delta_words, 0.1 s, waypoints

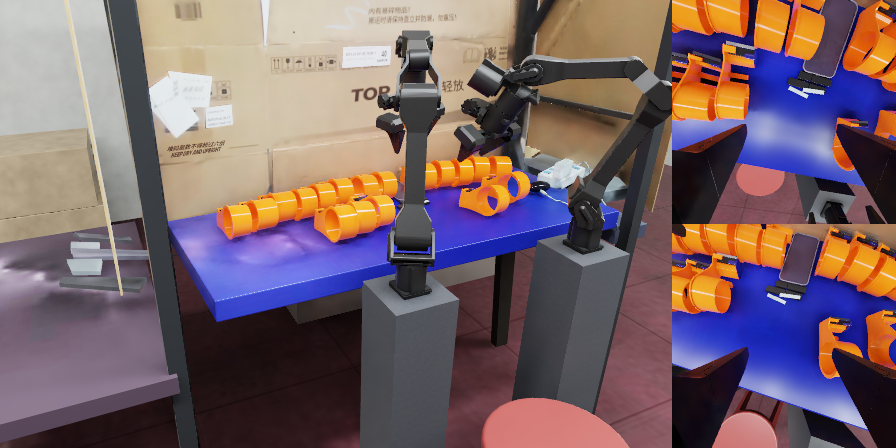R 322 392 1268, -35 85 39, 76 2 65, 80. L 180 380 1321, 1 99 12, 75 -9 65, 86. Camera 573, 0 41 91, 100 1 0

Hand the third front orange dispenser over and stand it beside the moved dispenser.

R left 39 up 30 near 10 tipaway 2 ccw 1 tipright 1 open 1 L right 0 tipaway 0 close 1
